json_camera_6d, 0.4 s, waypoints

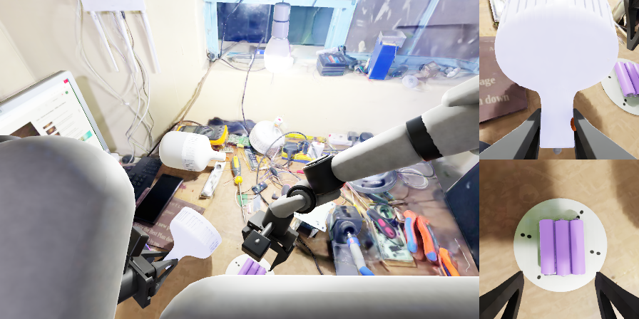R 48 227 548, -30 89 35, -81 -43 40, 64. L -158 225 530, 60 -9 80, 78 30 -55, 27. Base. Camera 617, 0 -70 -72
{"right": {"position": [0.048, 0.227, 0.548], "rotation": [-0.504, 0.161, -0.849, -0.809, -0.433, 0.398], "gripper": 0.064}, "left": {"position": [-0.158, 0.225, 0.530], "rotation": [0.188, -0.950, -0.250, 0.778, 0.300, -0.552], "gripper": 0.027}, "base": [0.000, 0.000, 0.000]}

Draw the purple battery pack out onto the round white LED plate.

{"right": {"position": [0.085, 0.186, 0.529], "rotation": [-0.419, 0.275, -0.865, -0.874, -0.378, 0.304], "gripper": 0.054}, "left": {"position": [-0.143, 0.220, 0.523], "rotation": [0.321, -0.890, -0.324, 0.673, 0.455, -0.583], "gripper": 0.000}, "base": [0.000, 0.000, 0.000]}
